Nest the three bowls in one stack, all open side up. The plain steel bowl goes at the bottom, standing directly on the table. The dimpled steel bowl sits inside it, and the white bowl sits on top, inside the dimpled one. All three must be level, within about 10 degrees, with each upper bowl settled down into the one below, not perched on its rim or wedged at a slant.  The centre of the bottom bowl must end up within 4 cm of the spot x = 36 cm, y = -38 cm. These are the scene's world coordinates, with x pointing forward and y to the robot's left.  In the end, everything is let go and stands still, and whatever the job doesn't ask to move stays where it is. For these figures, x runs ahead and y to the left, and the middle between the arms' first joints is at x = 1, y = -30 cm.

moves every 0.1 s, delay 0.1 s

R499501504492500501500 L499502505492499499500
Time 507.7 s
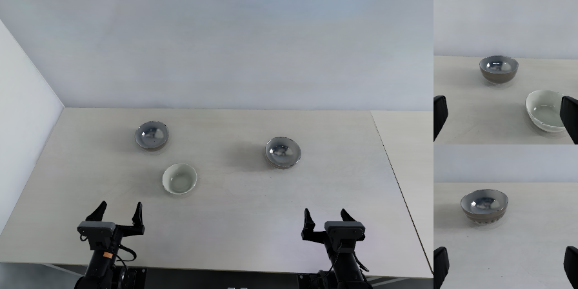C556 R576688319501530595600501499100 L428680322504519598600498496100

R499502508485500501500 L499504511484498498500
R498502513480501503494 L498504516479497496494
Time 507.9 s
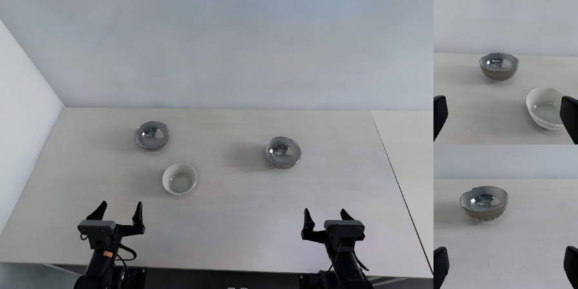C556 R576688319501535594600501499100 L428681323504524597600498497100

R497502516479502504494 L498503519477497495494
R497503518478503506493 L499504522477496493493
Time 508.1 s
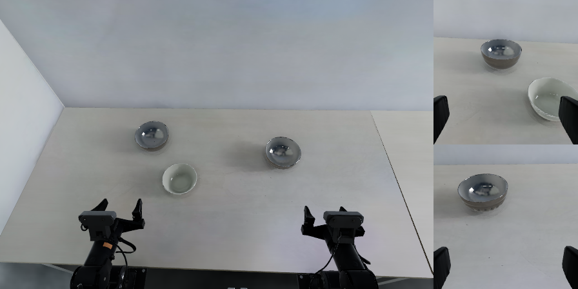C556 R576689321501546589600502498096 L428682325502536593600496499096

R496504520478504507500 L499506525477495491500
R495504522479505508493 L498507527478493489494
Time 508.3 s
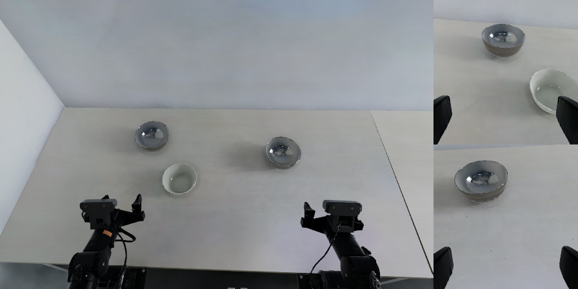C556 R576689324500557582600506496092 L427683329502549587600494501092

R495504523480506509495 L498508529479491488495
R495505525481508509492 L498508531480489488492
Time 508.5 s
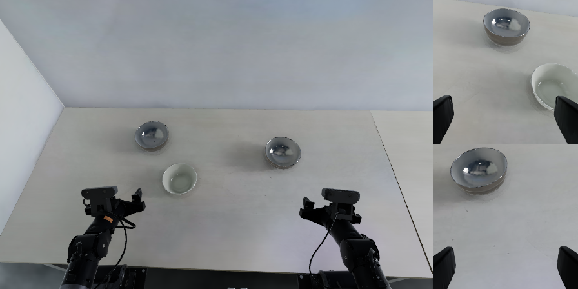C556 R575690328500566575599510492087 L427684333501559580599490506088

R494506526481510510494 L497508532481488488494
R494506526482512510492 L497509533482488488492
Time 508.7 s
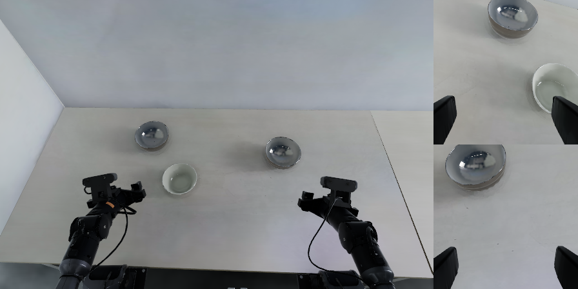C556 R575691332499574567598514486082 L426685338500568573598484515083

R495506527482513509494 L497510534482487488494
R496506527483514509491 L498510535483485487492
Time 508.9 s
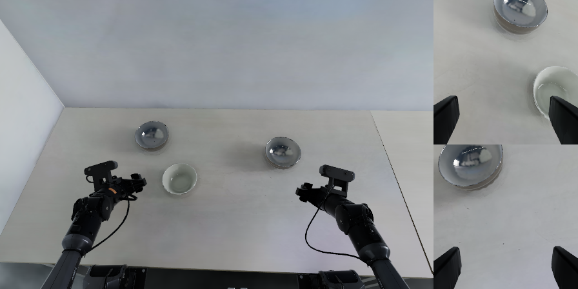C556 R574692337498580560596519477077 L426686344500576565596481522078

R496506527484515508494 L498510535484483486494
R495506526485515508492 L497510536485482487491
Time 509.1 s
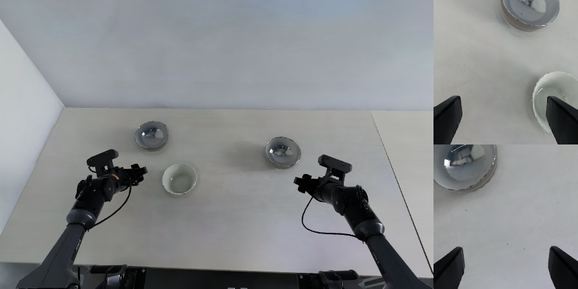C556 R573693342499586551592521467071 L426688350500582557592478532073

R495506526486516508494 L497511536486482488493
R495506525486517508492 L497511536487481488491
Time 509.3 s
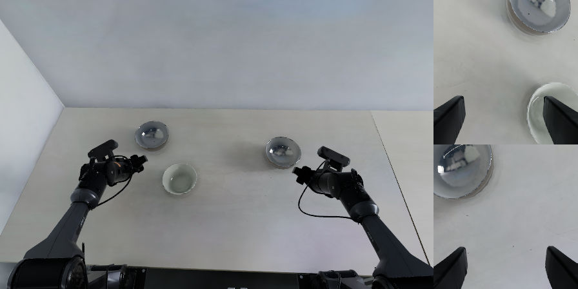C556 R573694346499590544588522458066 L425690356500587550587475543067

R494506525486518508494 L497511536487481488494
R494506525487519508492 L496511536487480489492
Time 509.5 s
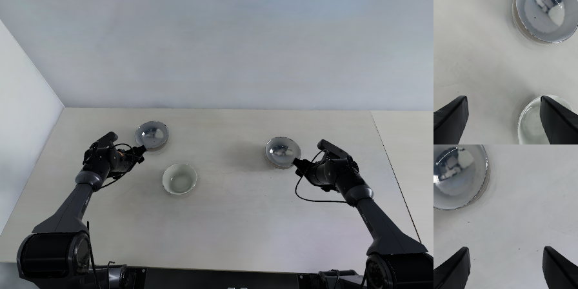C556 R572695351499593538582522448061 L425691363500590544580473554062

R494506525487519507494 L497511536488479489494
R494506524488520507492 L498511535489478489491
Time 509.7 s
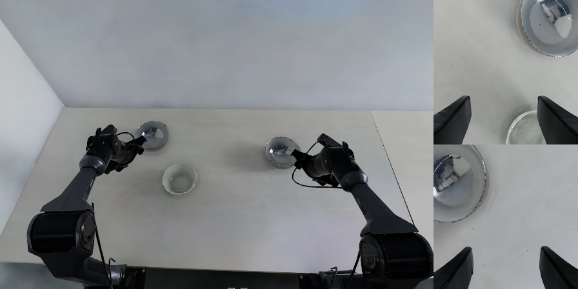C556 R572696356498595531575522438056 L424693369501593538572473564057

R494506523488520506494 L498511535489477489493
R494506521489519506492 L498511533491478490491
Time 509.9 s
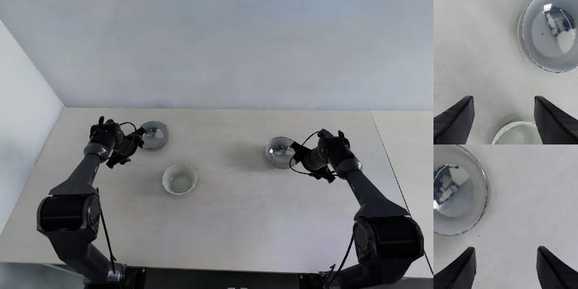C556 R571697361498597526567520428051 L423694376501595532563474574051

R494505518491517505494 L499510528492481492494
R495505514492514504500 L499509523493484493500
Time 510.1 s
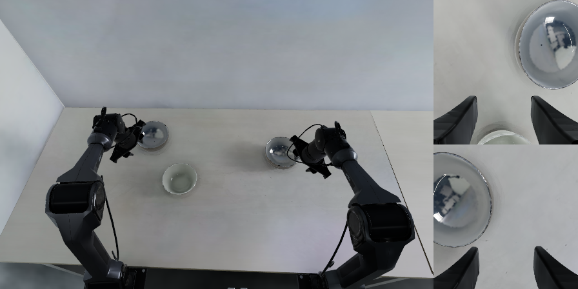C556 R571697365498598521558518421045 L423696381502596528552475582046

R497503508495509502500 L500506513495490495500
R497503506495508502495 L501505510496491496493
